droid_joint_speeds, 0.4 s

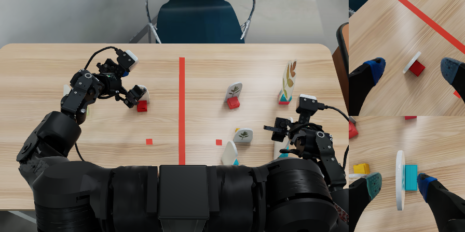R joints -17 43 2 100 47 -15 -43, 275 -307 131, 57 -9 -81, -20 -98 -3, 45. L joints -40 -33 46 57 -35 -32 26, 423 123 142, 52 -49 -70, -73 -68 -7, 74. Camera -105 11 940, 46 0 -89, -1 -100 0

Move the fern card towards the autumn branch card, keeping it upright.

[-0.27, 0.13, 0.31, 0.44, 0.11, -0.14, -0.24, 0.50, -0.14, 0.32, 0.16, -0.72, 0.28, -0.06, -0.48, 0.36]
